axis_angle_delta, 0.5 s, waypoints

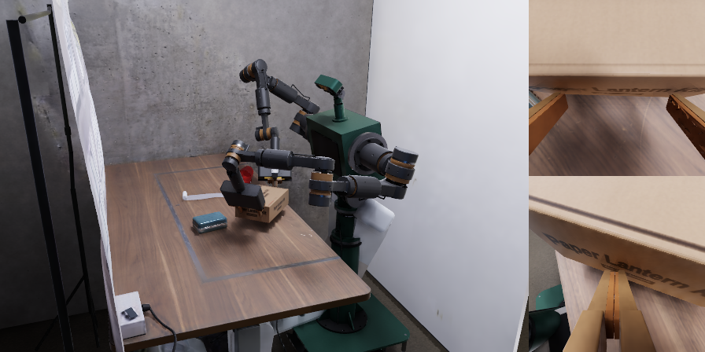R 302 -7 73, 25 64 -73, 93 -37 -1, 0. L 465 161 83, -37 -41 -83, -74 68 0, 72. Camera 963 1675 803, -32 -88 -34, -94 34 0

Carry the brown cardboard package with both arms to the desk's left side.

right position: 4.1 9.9 0.2; rotation: 0.06 -0.04 1.00 9.4; gripper: 0.0
left position: 1.0 12.1 0.1; rotation: -0.03 0.02 1.00 9.7
